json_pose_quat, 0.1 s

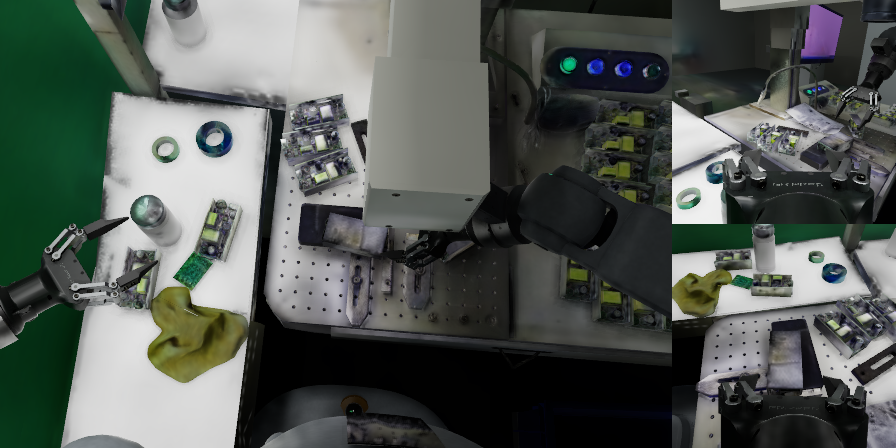R 382 -15 89, 12 64 -76, 98 -18 1, 79. L 305 335 189, 63 -73 -25, -75 -66 4, 78. Camera 95 44 973, 31 3 -95, 8 -100 0
{"right": {"position": [0.382, -0.015, 0.089], "rotation": [0.220, -0.719, -0.603, -0.268], "gripper": 0.079}, "left": {"position": [0.305, 0.335, 0.189], "rotation": [0.266, 0.726, -0.316, 0.550], "gripper": 0.078}}

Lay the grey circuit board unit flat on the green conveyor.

{"right": {"position": [0.382, 0.014, 0.052], "rotation": [0.222, -0.719, -0.603, -0.264], "gripper": 0.076}, "left": {"position": [0.305, 0.335, 0.188], "rotation": [0.265, 0.727, -0.316, 0.549]}}
